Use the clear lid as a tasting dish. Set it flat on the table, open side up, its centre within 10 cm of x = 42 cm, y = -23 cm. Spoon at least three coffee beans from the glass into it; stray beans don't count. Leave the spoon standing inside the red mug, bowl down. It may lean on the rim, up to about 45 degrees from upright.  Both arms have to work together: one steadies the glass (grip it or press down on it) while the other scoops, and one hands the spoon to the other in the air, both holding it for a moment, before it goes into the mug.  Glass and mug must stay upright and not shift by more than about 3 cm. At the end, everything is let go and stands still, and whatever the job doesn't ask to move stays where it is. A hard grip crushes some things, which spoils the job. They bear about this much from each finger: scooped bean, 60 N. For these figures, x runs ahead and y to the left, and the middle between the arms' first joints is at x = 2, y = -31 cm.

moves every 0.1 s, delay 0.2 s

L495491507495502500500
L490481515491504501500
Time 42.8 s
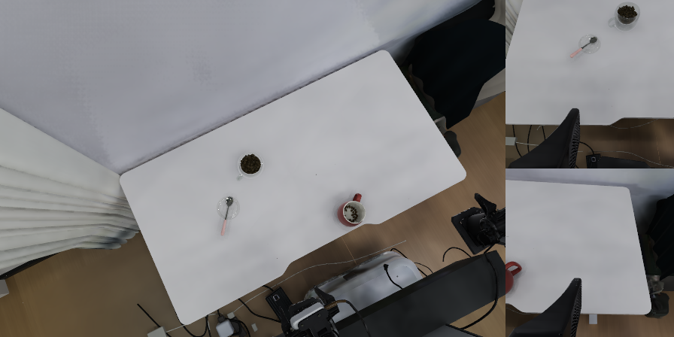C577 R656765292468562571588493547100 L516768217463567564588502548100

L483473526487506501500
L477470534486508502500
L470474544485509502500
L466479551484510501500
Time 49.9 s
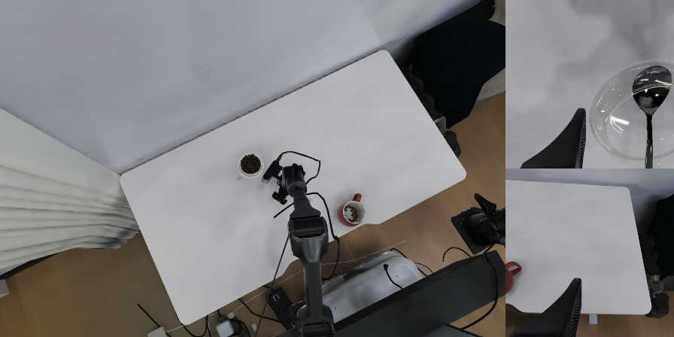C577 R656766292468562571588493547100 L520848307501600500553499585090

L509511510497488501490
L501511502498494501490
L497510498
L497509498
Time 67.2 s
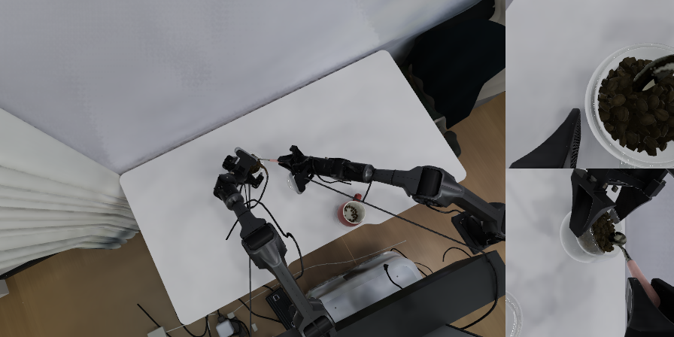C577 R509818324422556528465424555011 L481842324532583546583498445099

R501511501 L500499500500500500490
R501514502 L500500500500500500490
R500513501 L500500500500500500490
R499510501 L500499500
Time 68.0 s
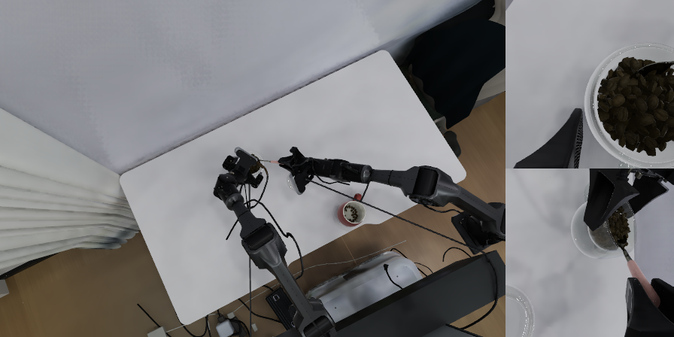C577 R509824324423557528466426558011 L481842324532583546583498445095

R496505489469519512490
R496504487467520512490
R496503486464521513490
R496502486463522513490
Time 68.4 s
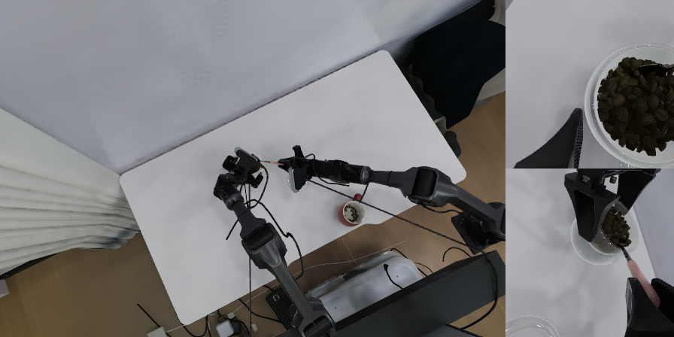C577 R509825323423557527486442580011 L481842324532583546583498445095

R496502487461524514490
R496502486461524513490
R497502488472516509490
R498502491485508505490
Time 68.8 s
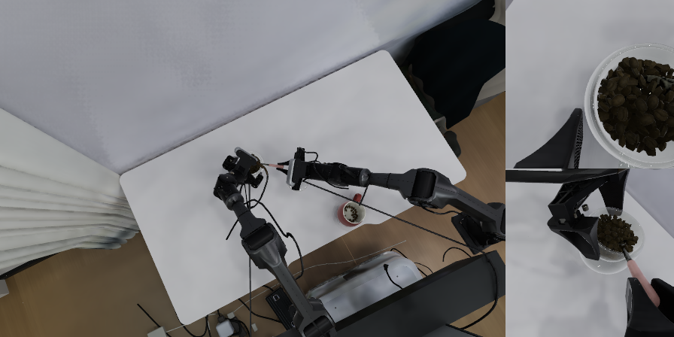C577 R508825320422557526517479596011 L481842324532583546584498445095

R499502494495502502490
R499502495
R501504494502499505490
R503505493503499509490
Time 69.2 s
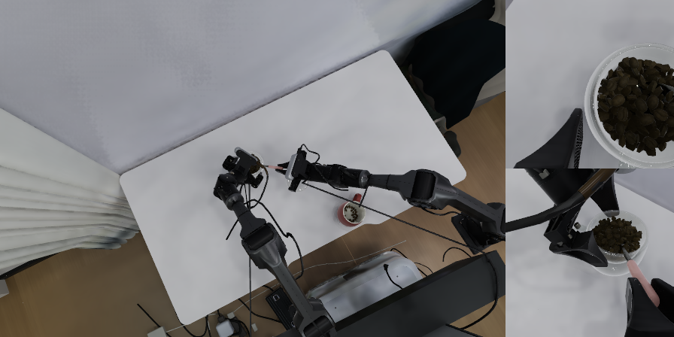C577 R507825319422557525530499595011 L481842324532583546584498445095

R505506493505499514490
R505504494506499517490
R504499496505500515490
R503496497504500512490
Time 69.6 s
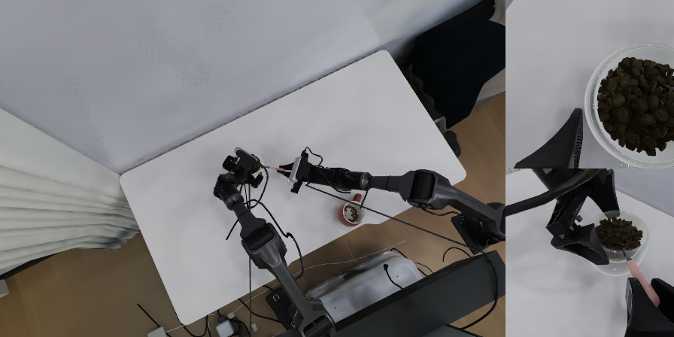C577 R509827318417549527530498595011 L481842324532583546584498445095

R502492500503500510490
R502489502503501509490
R503491504503501507490
R503493504502501505490
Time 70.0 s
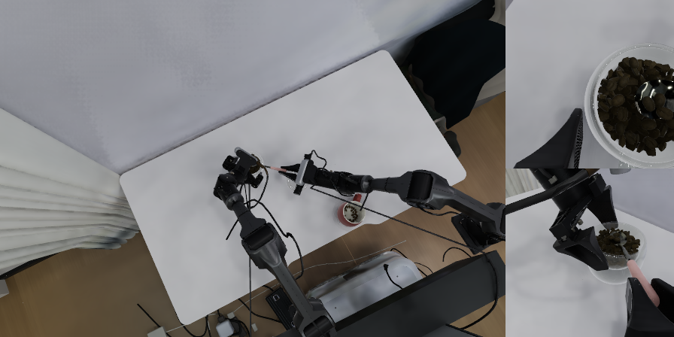C577 R510826318412537528530498595011 L481842324532583546584498445095

R502495503501501504490
R502497503
R502497503
R502498503
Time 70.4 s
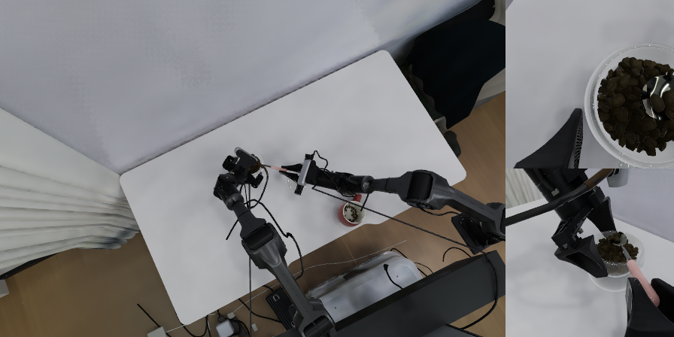C577 R510824318410532529530499595011 L481842324532583546584498445095

R502499503
R502498503
R501498502
hold
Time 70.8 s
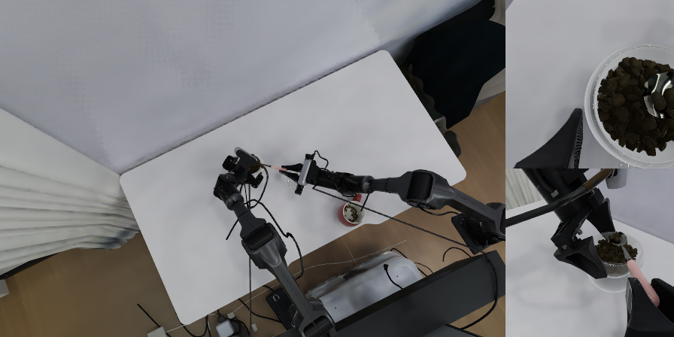C577 R510824318410531529530499595011 L481842324532583546584498445095

hold
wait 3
R509500497496501501490
R517500494492502502490
R526499491490503503490
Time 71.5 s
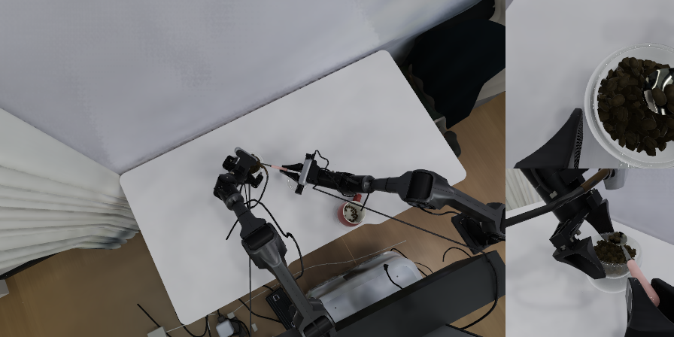C577 R511824318410531530531499595011 L481842324532583546584498445095

R529496490490503504490
R538497487493502503490
R545499484495501502490
R555503480
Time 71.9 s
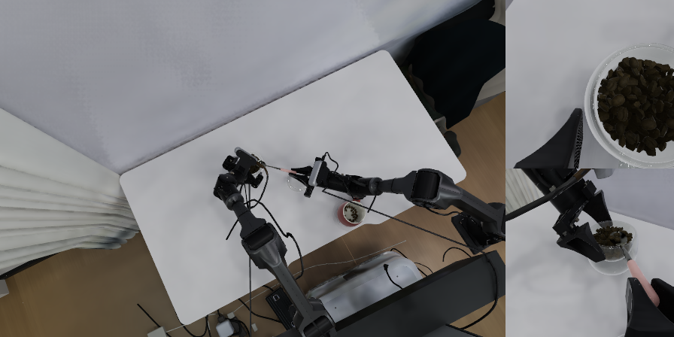C577 R520825315410533529534508594011 L481842324532583546584498445095

R561507477498500499490
R560508476498500496490
R557507476497499494490
R542507480497499494490
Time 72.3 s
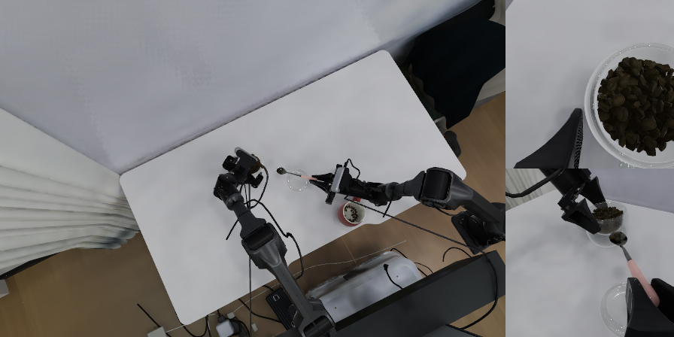C577 R540827308411535529535511593011 L481842324532583546584498445095

R530508483497499494490
R513510488496499495490
R503512490495500496490
R496509493491501494490
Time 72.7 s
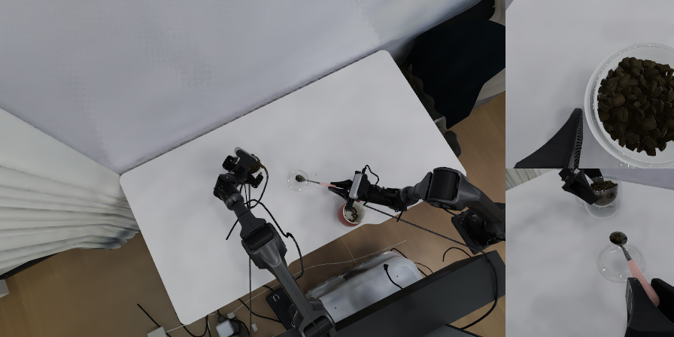C577 R554829303414542528535512593011 L481842324532583546584498445095

R494508493487503491490
R493504495477509493490
R492499495469514497490
R493497496458523502490
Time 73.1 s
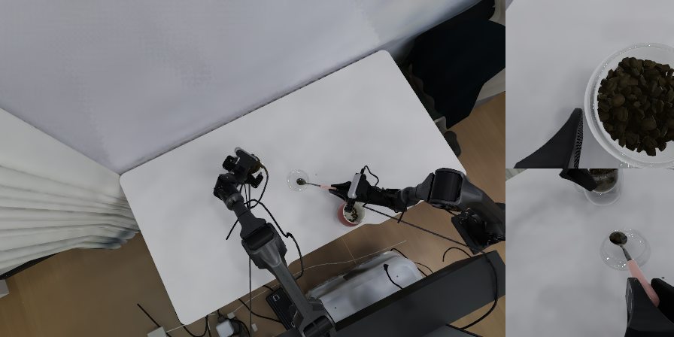C577 R554831302417550525539519590011 L481842324532583546584498445095

R494497497451529505490
R494498496452529506490
R495498496457528505490
R496500496473517503490
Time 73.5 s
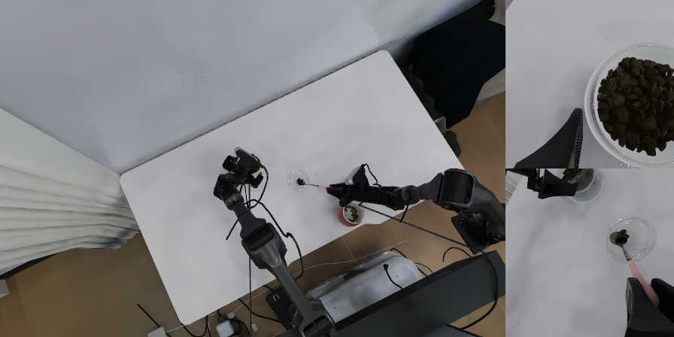C577 R552829301422558523558555559011 L481842324532583546584498445095

R497501496486508500490
R498501497495502499490
R498501497
R498501497
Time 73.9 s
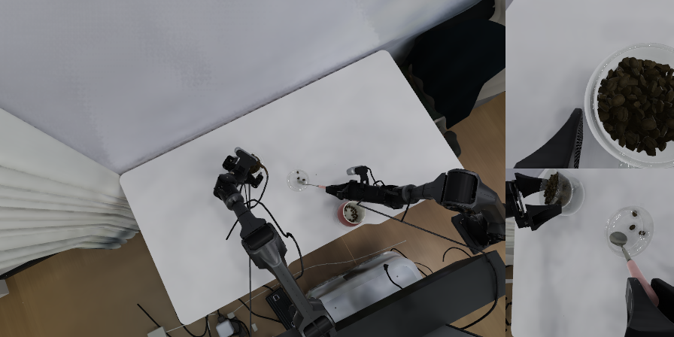C577 R552829301424562521565571527011 L481842324532583546584498445095

R498501498
R498501498
R499500498
R499500498
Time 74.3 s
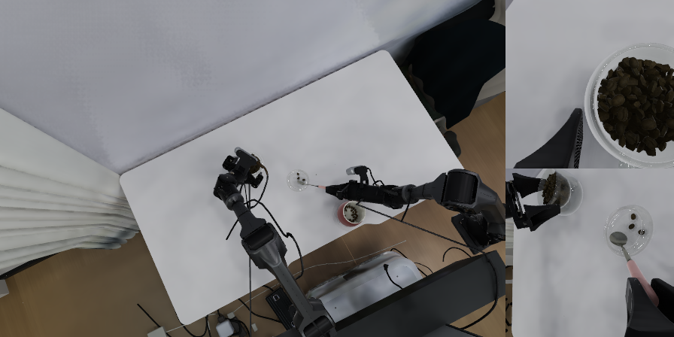C577 R551829301424562521566571526011 L481842324532583546584498445095

hold
hold
hold
hold
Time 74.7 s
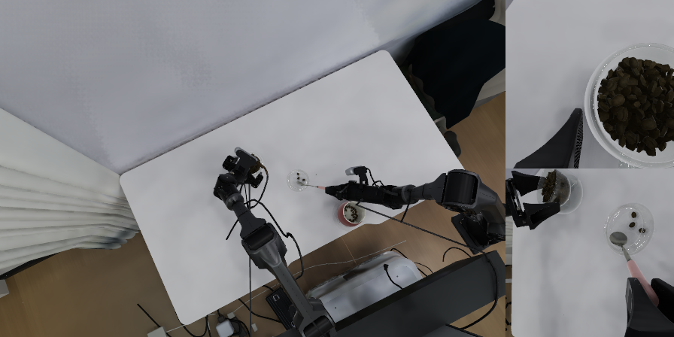C577 R551829301425562521566571527011 L481842324532583546584498445095

R501487499494504500490 L500500500500500500514
R501474498488508500490 L500500500500500500505
R503464496483512499490
R506462495481513498490
R517463488480513495490 L498495496
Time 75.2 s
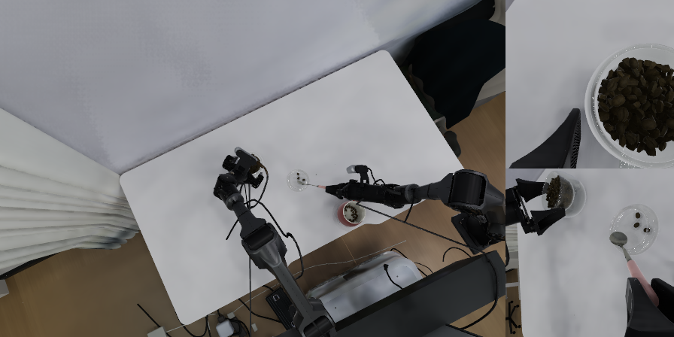C577 R551823300425563520567573518011 L481841325532583546584498445099

R526464484479514492490 L495489493
R541466475479513488490 L492481487
R554471468479512485490 L489476481
R558480466481511484490 L487475477
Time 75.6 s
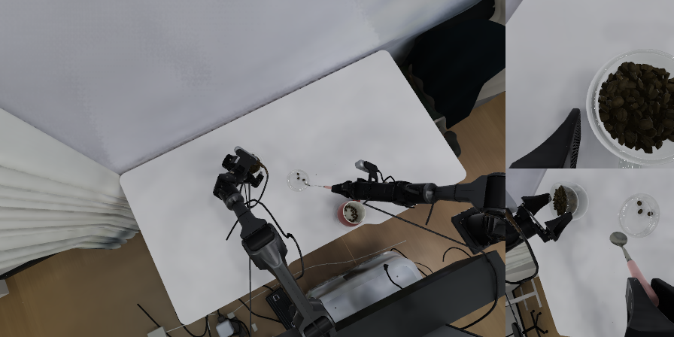C577 R554807297430570517570571493011 L481838325532583547583499445099

R555487467483510484490 L486475476
R549495472486509485490 L487475476
R545500475490506485490 L487474476
R541503477492504486490 L488474476
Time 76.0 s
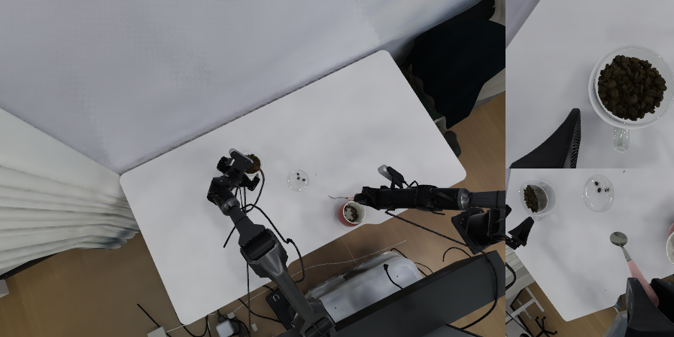C577 R570797286443581509576557470011 L477828320532582547584499446099

R539505479493504487490 L488475476
R534506482494503489490 L490480478
R529506485495502490490 L491484480
R520506491497501493490 L495493486
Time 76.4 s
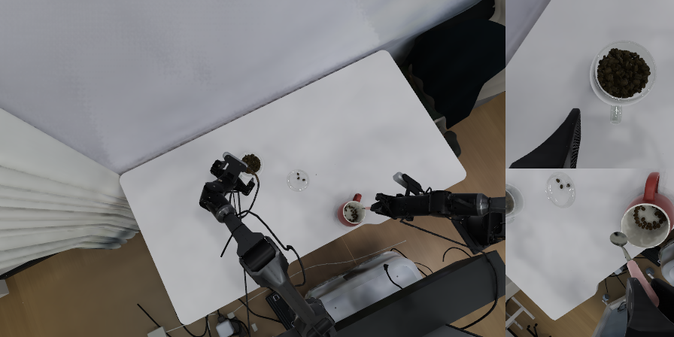C577 R583795278455589503581543460011 L473816313531582548584500445099

R513506495498501495490 L498500490
R508506497499501496490 L500504493
R507506498499501497490 L500506494
R506506499499501497490 L500505494
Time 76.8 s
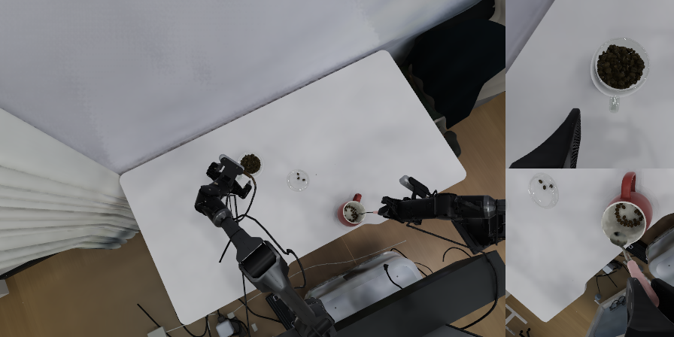C577 R586795276458591502583539459011 L471813311531582548583500445099

R505506499 L500505494
R505505499 L500504495
R504504500 L499503497
R503503500 L499501498
